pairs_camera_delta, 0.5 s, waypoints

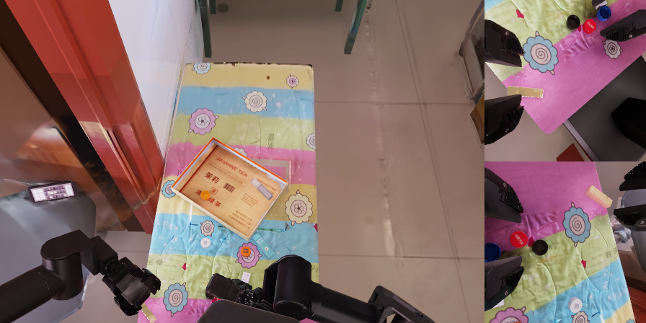R -58 390 1179, -47 24 85, 39 -81 44, 52. L -260 374 1157, 27 64 72, -65 67 -35, 43. Camera 1267, 0 -48 -88

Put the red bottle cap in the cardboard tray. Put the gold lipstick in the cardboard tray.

R: position x=+0 y=+1 z=+0 rotation rx=+0.0 ry=+0.2 rz=+0.1 grip=+1 | L: position x=-11 y=+31 z=+13 rotation rx=-0.2 ry=+2.1 rz=+4.9 grip=+1
